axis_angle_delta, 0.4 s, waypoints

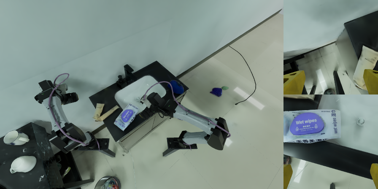R 200 -59 180, 38 47 -80, 79 -61 1, 94. L 250 464 222, 46 10 -89, 29 -96 4, 73. Camera -166 -16 943, 53 -1 -85, -1 -100 1

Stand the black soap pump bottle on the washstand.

right rotation: -0.55 -0.72 -0.43 0.1
left position: 11.9 -13.1 -2.7; rotation: -0.01 -0.20 -0.98 35.4; gripper: 7.0
